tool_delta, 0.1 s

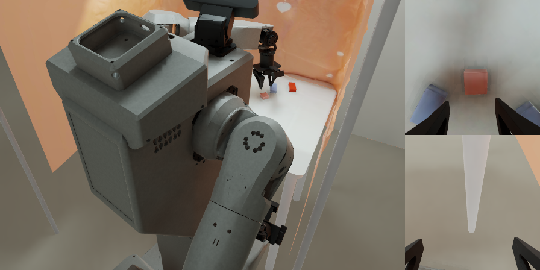R 241 1104 749, 40 61 68, 86 0 -51, 89. L 268 855 1272, 7 99 -13, -93 1 -37, 46. Base. Head 22 52. Camera 912, 0 67 74, 100 0 0

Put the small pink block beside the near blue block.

L499505509498499500501 B500500500
